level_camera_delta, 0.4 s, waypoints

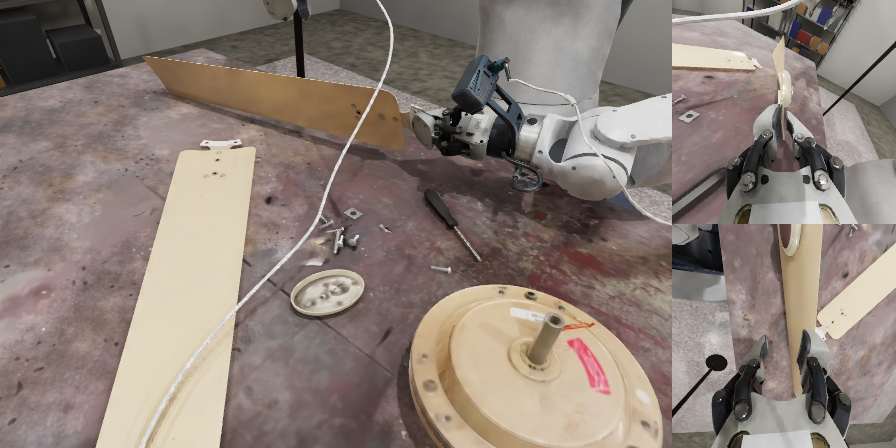R -68 184 758, 24 91 -35, -61 -14 -78, 41. L 123 293 587, -86 6 51, 45 -38 81, 3. Camera 384, 0 65 76, 100 0 0

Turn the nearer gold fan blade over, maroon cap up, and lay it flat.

R497499500500500501501 L518516517543490474497
